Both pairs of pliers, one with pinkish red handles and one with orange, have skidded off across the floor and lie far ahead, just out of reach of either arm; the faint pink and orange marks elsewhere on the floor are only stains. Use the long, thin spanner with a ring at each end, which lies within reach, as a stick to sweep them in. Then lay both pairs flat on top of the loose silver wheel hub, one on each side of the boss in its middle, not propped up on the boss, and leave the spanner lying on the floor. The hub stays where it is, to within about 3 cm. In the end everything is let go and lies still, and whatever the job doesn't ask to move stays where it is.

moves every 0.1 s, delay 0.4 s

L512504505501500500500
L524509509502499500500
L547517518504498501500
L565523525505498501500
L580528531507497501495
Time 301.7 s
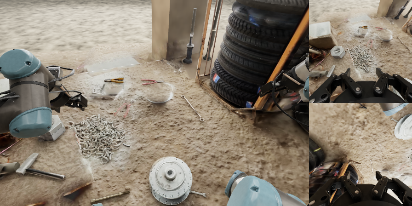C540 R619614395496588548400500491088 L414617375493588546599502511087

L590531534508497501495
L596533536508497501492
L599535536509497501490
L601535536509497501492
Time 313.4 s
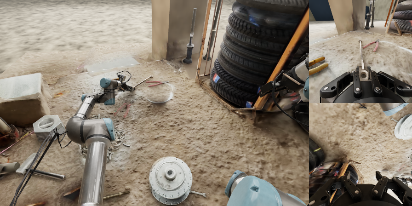C540 R619614395496588548400500491088 L452711544552561560576499435032

L568496477499508502490
L565496475499509502490
L560497473499511501490
L555497471499512501490
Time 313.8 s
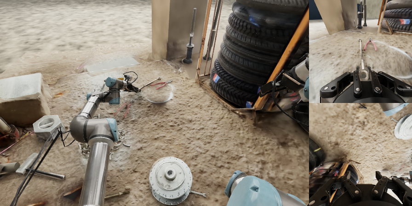C540 R619614395496588548400500491088 L468711539556563554570499429032

L549497469499514501490
L544497468500515501490
L537497467500517501490
L531497466500519501490
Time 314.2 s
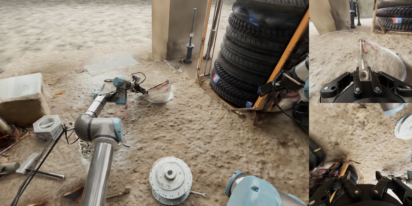C540 R619614395496588548400500491088 L481711534558564550565500424032

L525498465500520500490
L519498465500521500490
L513498464500522500490
L508497464500522500490
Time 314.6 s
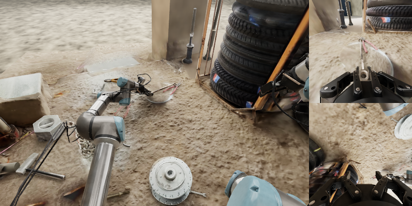C540 R619614395496588548400500491088 L491711527563565542556500417032

L503497464500522499490
L498497464500522499490
L497497467500520499490
L496497471501518499490
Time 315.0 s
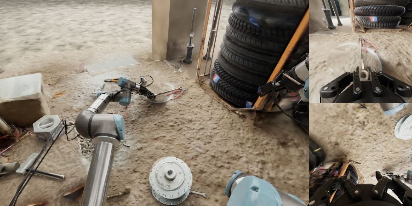C540 R619614395496588548400500491088 L496711518570565530540500409032

L497490485501509500490
L498483497500501500490
L493473511500492501490
L489466521500485501490
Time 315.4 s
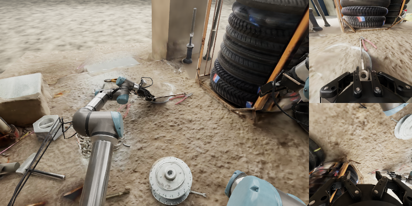C540 R619614395496588548400500491088 L496711509575565516521499402032

L477467527500480501490
L467470529500478501490
L454478528500477500490
L444485526501477500490
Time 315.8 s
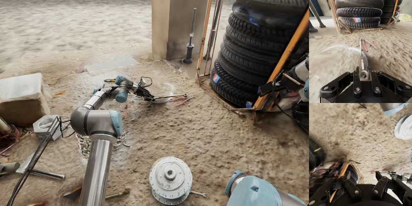C540 R619614395496588548400500491088 L495708509574565516521499402032

L436490524501478500490
L432494523501478500490
L430495522501478500490
L429496522501478500490
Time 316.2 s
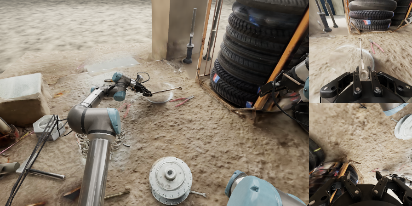C540 R619614395496588548400500491088 L488702515571565527537499407032

L428497522501478500490
L428497522501478500490
L428497521500478500490
L428497521500478500490
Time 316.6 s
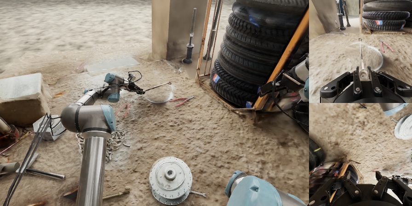C540 R619614395496588548400500491088 L472701521564565540553500415032

L428497521500478500490
L428497521501478500490
L427497521501478500490
L427497521501478499490
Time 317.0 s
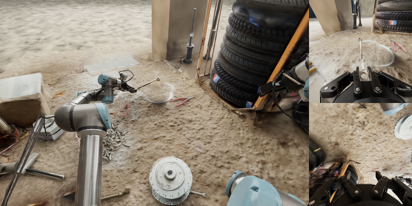C540 R619614395496588548400500491088 L453701527555565552569500428032

L427499521501478499490
L427500521500478499490
L427499522501478500490
L428499521500478500490
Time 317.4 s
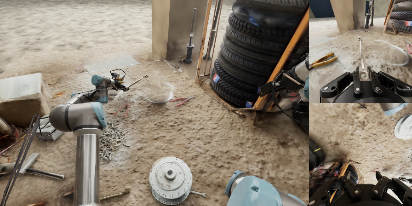C540 R619614395496588548400500491088 L435700532544565562581500442032

L428500521501478500490
L428500521501478500490
L427500521501478500490
L427500521501478500490
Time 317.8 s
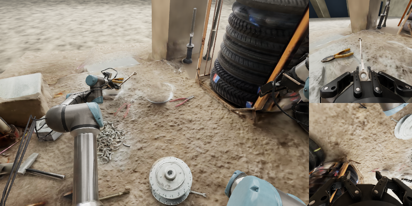C540 R619614395496588548400500491088 L418700537532565569591500458032

L427499521500478500490
L427500521500478499490
L432500519500479499490
L437500517500480499490
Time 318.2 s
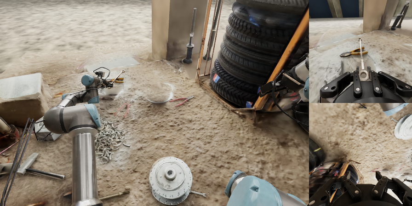C540 R619614395496588548400500491088 L403700541521564574596500472032

L449500514500484500490
L459500511500487500490
L473500507500492500490
L483500504500495500490
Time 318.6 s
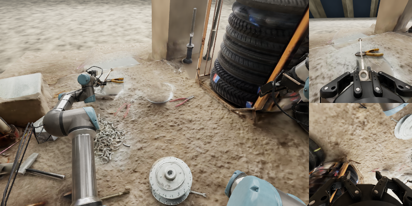C540 R619614395496588548400500491088 L386700547508564576600500490032

L491500502
L496500501
L498500500
hold
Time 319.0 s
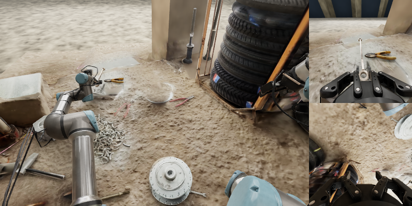C540 R619614395496588548400500491088 L374700550499564577600500502032

hold
hold
hold
L500510500
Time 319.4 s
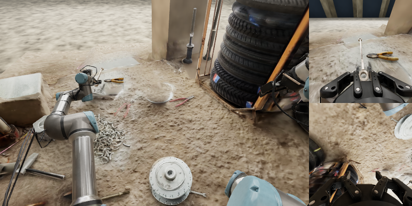C540 R619614395496588548400500491088 L373700550498564577600500503032

L500520500
L501527501
L501531501499501500490
L504525500499506500490
L507518498499511500490
L512512496499517500490
L515507494499522500490
L519505492499524500490
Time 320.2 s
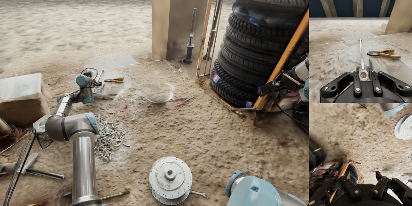C540 R619614395496588548400500491088 L373706550498564576600500503032

L522502491499526500490
L525500490500526500490
L527498489500525500490
L529497488500524501490
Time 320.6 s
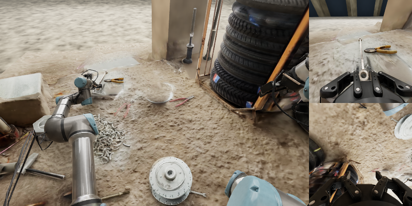C540 R619614395496588548400500491088 L376710549509565575599500489032

L531497488500524501490
R494507509499503501500 L532497487500523501490
R488514518498506501500 L534497487500523500490
R477528534495511502500 L534497487500522500490
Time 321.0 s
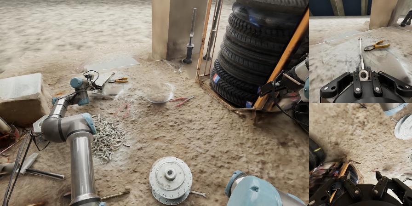C540 R619614395496588548400500491088 L381711547523566572595500470032

R467539547493515503500 L535498486500522500490
R459548559492518504500 L536497486500521500490
R453554566491520504500 L536497485500521500490
R450557570491522505500 L537497484500521501490
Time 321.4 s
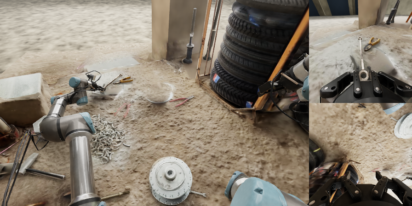C540 R618615397496588547400500493088 L388711544536566566588500452032

R448559571491522505500 L537497483500522501490
R447558572491523505500 L536497482500522501490
R447559573491523504500 L535497481500522500490
R447559573491523504500 L533496479500522500490
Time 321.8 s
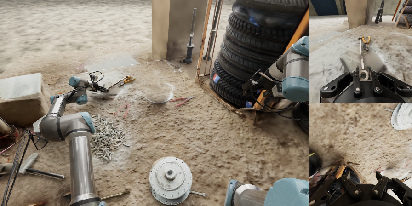C540 R610625410500591541400496507088 L396712540546567558578500438032

R447560573490523504500 L531496477500522500490
R447560573490523504500 L528496475500522500490
R447560573490523505500 L525496474500522500490
R447560573490523505500 L522496471500522500490
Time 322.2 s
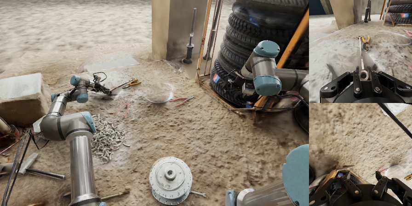C540 R598639427503594534404494526088 L404712536556567549566500425032

R448560572491523505500 L520496470500522500490
R448561572490523505500 L518496467500522500490
R448561572490523505500 L516496466501522500490
R448561572490523505500 L513496464501521501490
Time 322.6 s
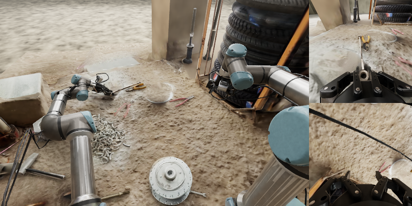C540 R585653445505597525411493545088 L410712530563568537551499414032

R448561572490523504500 L512496463501521501490
R447561572490523505500 L510497461500520501490
R447561572490523505500 L508498460500520501490
R449562571491521504500 L507497459500520501490
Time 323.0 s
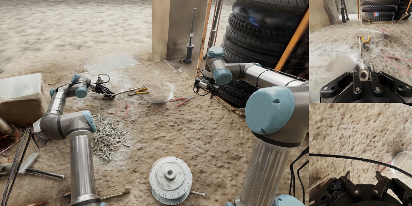C540 R573667462505599516422494562088 L414712522569568525535499406032

R452564570491520504500 L506497458500519501490
R459563564493515503500 L506497458500519502490
R466562558495512502500 L506497458500518502490
R475553546497507501500 L505497463500515502490
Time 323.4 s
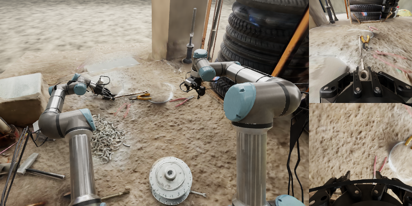C540 R560681480503600507435497576088 L416712513572568513519500402033

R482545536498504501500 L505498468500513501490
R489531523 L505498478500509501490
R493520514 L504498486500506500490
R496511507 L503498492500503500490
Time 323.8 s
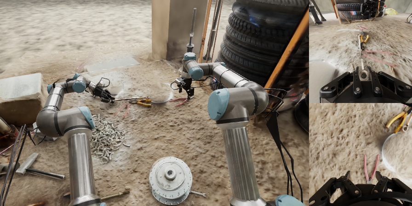C540 R550696496501600501446500584088 L417712503572569502503500400033

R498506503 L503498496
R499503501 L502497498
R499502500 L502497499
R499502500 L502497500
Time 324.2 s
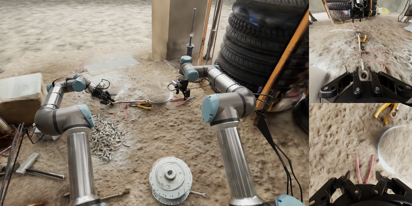C540 R547704503500600500449500586088 L418712497571570496495500400033

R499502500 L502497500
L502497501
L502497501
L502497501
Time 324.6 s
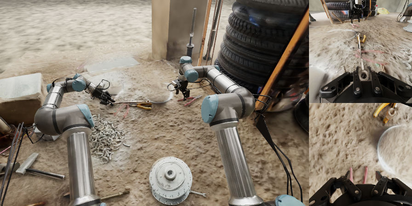C540 R547705504500600499449501586088 L418712496571570495494499400033

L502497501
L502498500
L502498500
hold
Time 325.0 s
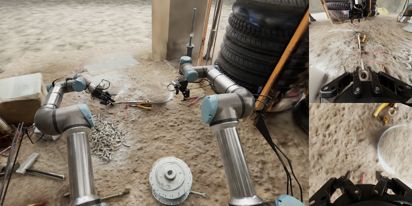C540 R546705504500600499449501586088 L418712496571570496494499400033

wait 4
R510499501501500498500 L500497501501498499490
R520499503503499496500 L500495503501495497490
R537499505505498493500 L500496506501487498490
R553496508507496491500 L499497509500480499490
R559495508508496489500 L497499510500476501490
R561495508508496489500 L497501511499474503490
R553496507506497491500 L497502509499476504490
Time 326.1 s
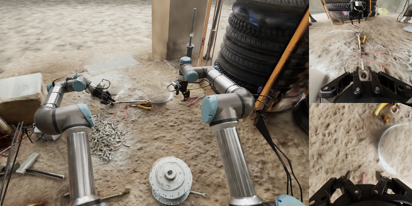C540 R548706504501600500448501586088 L419711496572569497496500400033

R544496506505497492500 L497504509499478505490
R530496504503498495500 L498505507499481506490
R519496502502499497500 L499505506498484506490
R511497501 L499504505499488505490
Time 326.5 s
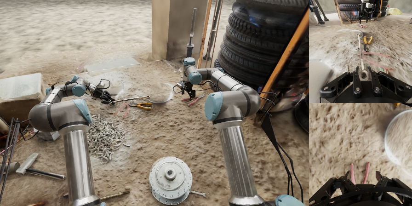C540 R561706506509599506446500584088 L419710499571570510513500401033

R506497501 L499503503499492503490
R504497501 L499502502499496502490
R503497501
R502497501
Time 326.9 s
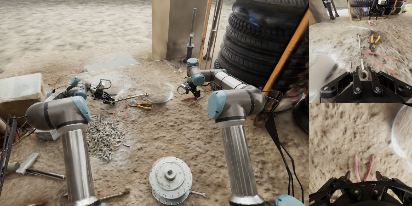C540 R569706507514599509444501583088 L419711501564574521531500405033

R502497501
R501497500
R501497500
R501497500
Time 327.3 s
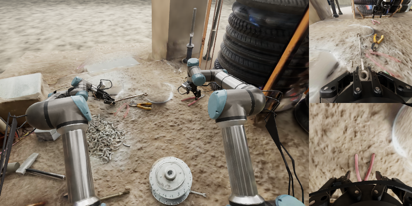C540 R569706507514599509444501583088 L418712501563575523534500406033

R501498500
R501498500
hold
hold
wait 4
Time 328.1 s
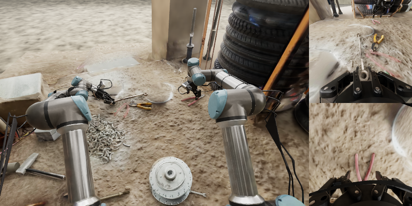C540 R570705507514598509444500583088 L418712501562575523534500406033

hold
R499509502500501499500 L500500500500500500522
R499518504500502499500 L500499500500500500522
R499525504 L500499500500500500522
R498530504500502500500 L500499500500500500522
R498530502 L499486499500500500521
R498529501 L497473499500500500507
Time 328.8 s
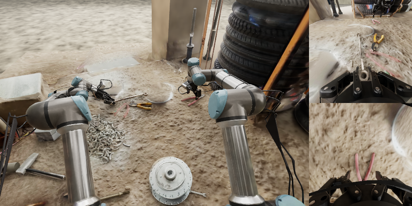C540 R570705507515598510444500583088 L418712501562575523534500406033

R498524500 L501458497500502504500
R499518499 L505446496500505507500
R499512499 L519453495500510516500
R499508499 L534463493499516522500
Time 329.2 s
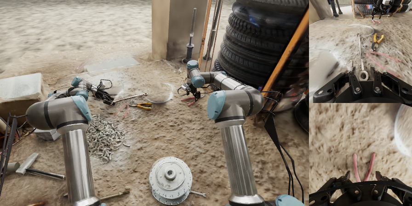C540 R570711508515598510446500584088 L418711501562575522534499406055

R499506499 L546476492499520529506
R499505499 L554486491498524533506
R499505499500501500460 L558492491498525536508
R499504499500501500460 L560495491498526537508
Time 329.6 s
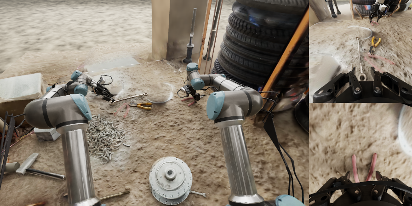C540 R570714508515598510446500584088 L420702500559578520531501405054

R499504499500500500460 L562500490497526537508
R499503499 L562501490497526537500
R499503499499500500460 L561508489498522531500
R499503499499500500469 L560514487498518525500
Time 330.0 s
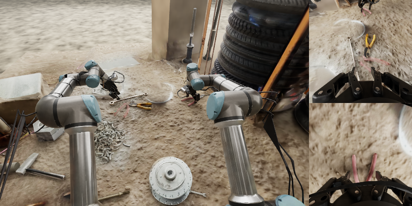C540 R570715508515598510446500584088 L432698498539592509512505401058

R499502499499500500469 L551518487499512516500
R499502500499500500469 L542519487499507510500
R499502500 L529515490500504505500
R499502500 L518510494500502503500
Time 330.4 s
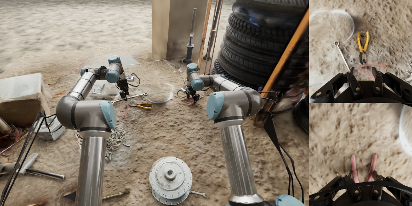C540 R570715508515598510446500584070 L447699496512599501490503401064

R499502500 L509507496
R499502500 L504503498
R499502499 L502501499
R499502499
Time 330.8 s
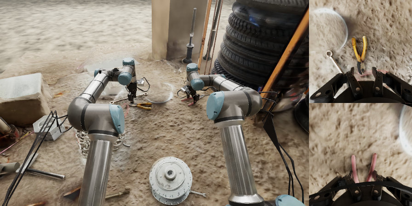C540 R570715508515598509446500584070 L458703493501600500481500402065

R499502499
R499502499
R499502499
R500489496 L498509505500502500500
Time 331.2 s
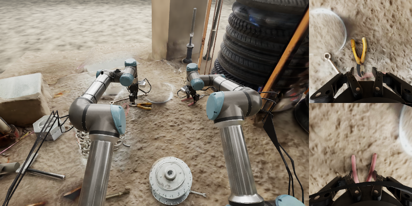C540 R570715508515598509446500584070 L459704492500600500481500402065

R501476492 L497518510500504500500
R499459480 L496524511500504500500
R498443469 L496528510500504500500
R492443451 L496529508
R486449436 L497528505
R479460422501499500490 L497521503
R474469412 L498515502
R471476405 L498509501500500500493
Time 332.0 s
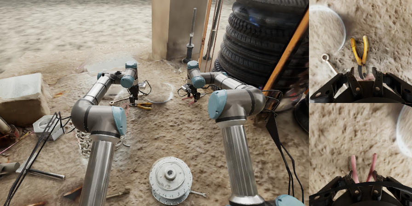C540 R570708504515598509446501584070 L459709494500600500478500403065

R469480401501498500490 L498505501500500500493
R468482399 L498502501500500500460
R468483398 L498501501500500500460
R468483397 L498500501501500500460
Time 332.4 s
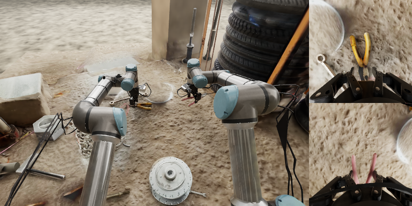C540 R564697484515598509446501584070 L459715495500600500477500403065

R468484397501498500490 L498500501501500500460
R468484397 L498500501501500500460
R468484397 L498499500500500500468
R468484398 L498499500500500500468
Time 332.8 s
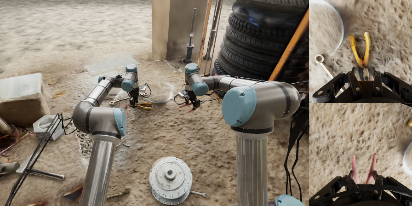C540 R557693460515598509445500583070 L459715495500600500477500403049

R469484398 L498499500500500500468
R469485398500499500490 L498499500
R469485398 L498499500
R469485397500498500490 L498499500
